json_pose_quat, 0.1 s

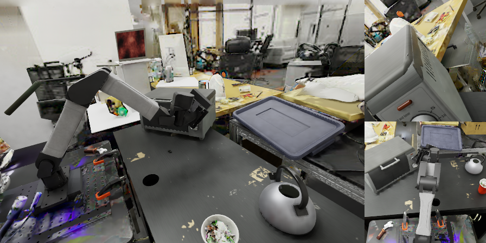R 575 6 142, 80 57 -20, 36 -71 -60, 45. Camera 208 -643 475, 39 82 -43, 88 -47 -10
{"arm": {"position": [0.575, 0.006, 0.142], "rotation": [0.379, -0.774, 0.015, -0.507], "gripper": 0.045}}

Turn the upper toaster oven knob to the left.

{"arm": {"gripper": 0.000}}
